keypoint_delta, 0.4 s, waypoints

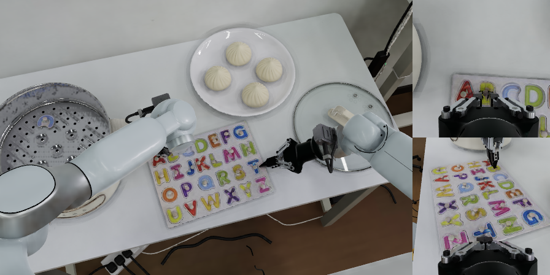R 152 1057 400, -72 70 -1, -2 -1 100, 0. L -99 1052 434, -9 98 16, 92 2 39, 8. Camera 1071, 0 91 42, 100 0 0

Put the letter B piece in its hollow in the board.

R501502498501502500501502500 L500500500516500507484500494
